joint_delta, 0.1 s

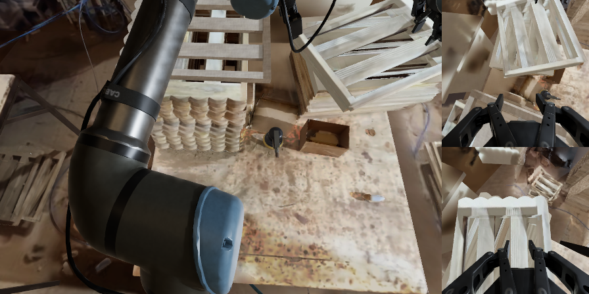R joints -64 -130 -37 -101 74 89, 775 -305 320, 13 -26 -96, -89 -45 0, 47. L joints -104 -129 -39 -85 78 57, 754 68 361, 23 -30 -93, -94 -31 -13, 74. Camera 194 203 829, 40 4 -91, 5 -100 -2

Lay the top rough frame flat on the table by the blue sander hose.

R500500500500500500501 L487496497522484470501
